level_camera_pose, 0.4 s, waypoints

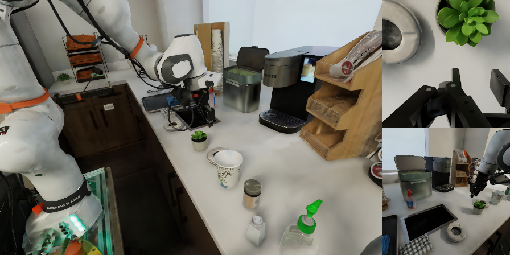R 39 373 692, 19 98 8, -36 -1 93, 38. Camera 484, -4 49 87, 100 9 0
R510593423519598508464499593038

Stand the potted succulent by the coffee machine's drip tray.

R495589415516599504474500597088
